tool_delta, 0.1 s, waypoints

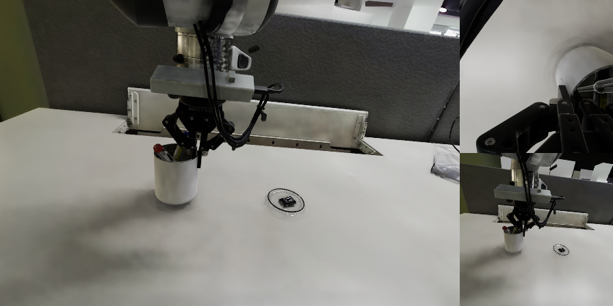R -40 219 386, -2 100 -2, -100 -2 -2, 6. Camera 311, 5 45 89, 99 -11 0

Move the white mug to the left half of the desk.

R488498512503498498494
